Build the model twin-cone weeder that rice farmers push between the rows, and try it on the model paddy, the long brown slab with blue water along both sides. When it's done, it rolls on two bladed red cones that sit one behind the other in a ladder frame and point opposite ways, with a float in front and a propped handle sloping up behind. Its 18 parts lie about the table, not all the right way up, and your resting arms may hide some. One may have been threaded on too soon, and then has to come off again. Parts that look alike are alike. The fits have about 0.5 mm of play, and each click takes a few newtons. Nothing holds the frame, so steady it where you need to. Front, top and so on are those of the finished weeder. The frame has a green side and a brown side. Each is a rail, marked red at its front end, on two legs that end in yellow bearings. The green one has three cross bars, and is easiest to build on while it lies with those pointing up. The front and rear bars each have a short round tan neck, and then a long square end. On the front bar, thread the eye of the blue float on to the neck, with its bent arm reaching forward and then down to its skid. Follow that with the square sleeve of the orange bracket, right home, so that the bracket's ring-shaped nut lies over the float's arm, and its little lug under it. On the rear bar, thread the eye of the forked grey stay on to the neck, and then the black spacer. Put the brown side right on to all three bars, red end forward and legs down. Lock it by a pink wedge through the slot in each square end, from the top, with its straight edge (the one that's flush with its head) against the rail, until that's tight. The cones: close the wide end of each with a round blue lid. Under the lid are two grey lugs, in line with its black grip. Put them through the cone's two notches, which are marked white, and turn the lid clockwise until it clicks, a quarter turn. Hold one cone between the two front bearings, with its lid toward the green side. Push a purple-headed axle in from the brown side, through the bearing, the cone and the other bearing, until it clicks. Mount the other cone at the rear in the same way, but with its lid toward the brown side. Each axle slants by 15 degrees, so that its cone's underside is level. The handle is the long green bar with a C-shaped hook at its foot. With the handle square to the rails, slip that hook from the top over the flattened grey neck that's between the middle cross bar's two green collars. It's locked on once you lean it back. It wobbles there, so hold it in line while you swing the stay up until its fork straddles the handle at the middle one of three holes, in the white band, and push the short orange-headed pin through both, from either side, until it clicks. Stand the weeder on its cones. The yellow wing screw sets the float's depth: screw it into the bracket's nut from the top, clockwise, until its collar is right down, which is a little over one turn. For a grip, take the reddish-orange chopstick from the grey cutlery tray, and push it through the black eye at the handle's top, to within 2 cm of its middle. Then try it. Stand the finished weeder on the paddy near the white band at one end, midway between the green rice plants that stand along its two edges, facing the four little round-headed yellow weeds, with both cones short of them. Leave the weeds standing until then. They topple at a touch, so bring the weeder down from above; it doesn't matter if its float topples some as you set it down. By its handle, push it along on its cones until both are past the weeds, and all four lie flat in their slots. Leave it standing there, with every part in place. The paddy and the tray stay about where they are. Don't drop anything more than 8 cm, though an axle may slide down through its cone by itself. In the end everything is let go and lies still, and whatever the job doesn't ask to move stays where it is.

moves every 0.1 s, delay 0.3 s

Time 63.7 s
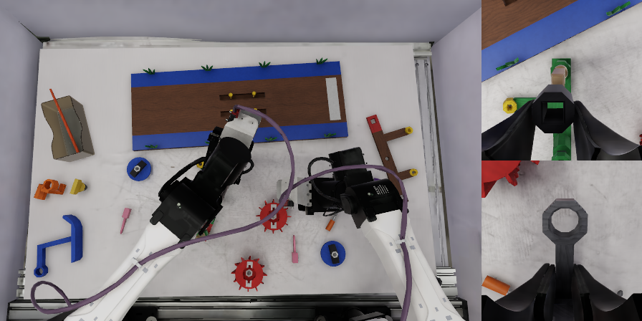C583 R543687260458590507503494600014 L497672272524578558591502459026

R449471525492529503490 L467496418485521510490
R444472524495529506490 L471503426486520509490
R447489520496524507490 L481506447492523504490
R452505519497520507490 L488507464498526500490
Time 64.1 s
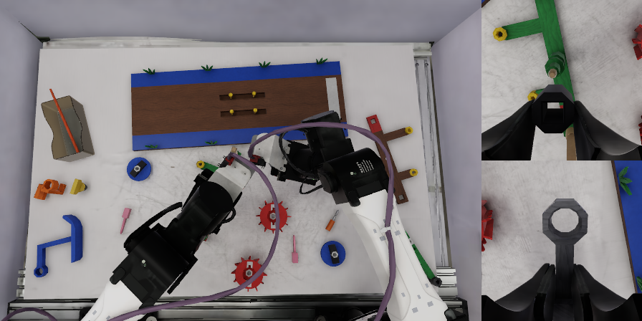C583 R526671272457589516525495597014 L490663247530584544581502441026

R466525514496515504490 L503504495512531491490
R475534513497510502490 L519500521525536483490
R484535512498507501490 L524496538534536479490
R491539508498504499490 L524489545541536478490
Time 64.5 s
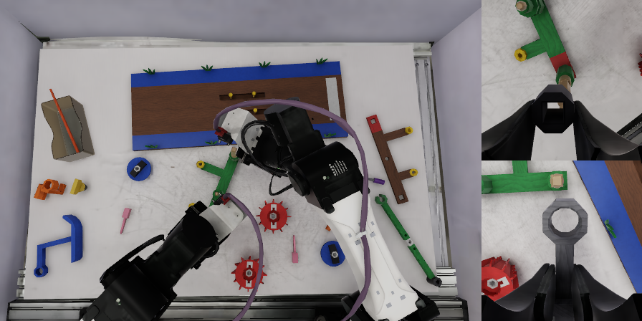C583 R511664275454586523542498591014 L485665234537587534567501425026

R494531508499503499490 L521480541546535480490
R495520509 L517473536551534482490
R495509511503501501490 L510466529555532485490
R495507510503501501490 L505462523558530487490
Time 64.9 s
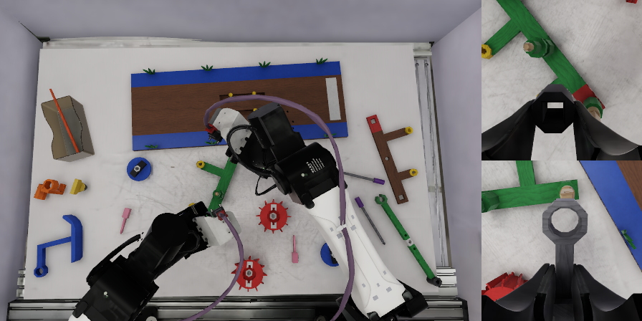C583 R509672274456587521546501589014 L487670243559569542544516412026

R496508509 L499463514557526491490
R496508509 L495465506556523493490
R497508507 L494474499545518496490
R498508505 L492483496534513498490
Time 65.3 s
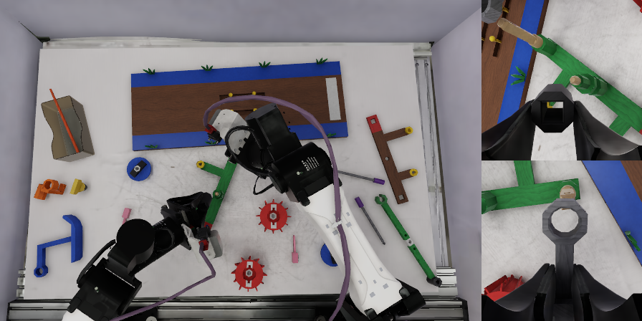C583 R508673275456587523547501589014 L485667250576541550526552419026

R498507503 L497485496522509498490
R499505501 L500488497513507499490
R499504500 L503491497508505499490
R500504500 L502495498504504499490
